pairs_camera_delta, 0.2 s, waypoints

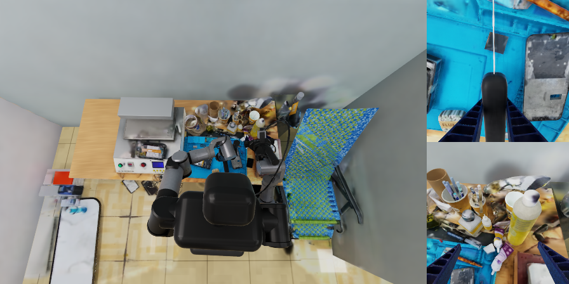R 253 -39 1107, -10 -61 79, 99 -12 3, 103. L 78 125 1265, 1 30 96, 99 -15 4, 30. Camera 1288, -1 -30 -95

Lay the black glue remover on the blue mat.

L: position x=-8 y=+9 z=-4 rotation rx=+0.0 ry=-0.7 rz=-2.3 grip=-11
